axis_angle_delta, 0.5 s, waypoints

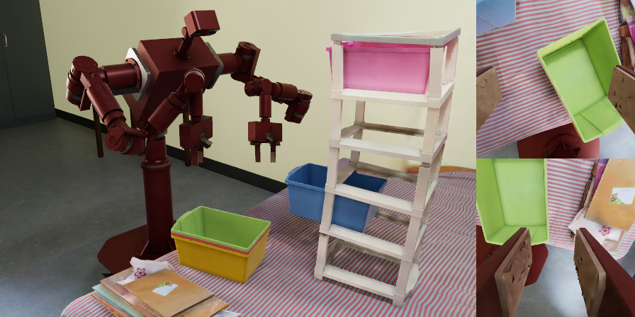R 372 -167 481, 0 0 -100, 37 -93 0, 26. L 397 139 418, 27 -24 -93, -8 -97 23, 70. Camera 1510 -999 1000, -70 63 -34, 67 75 0

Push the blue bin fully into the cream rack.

right position: 0.0 0.1 0.2; rotation: 0.19 -0.43 0.88 0.4; gripper: 2.6
left position: 2.1 8.1 -8.6; rotation: 0.52 -0.64 0.57 34.4; gripper: 7.0
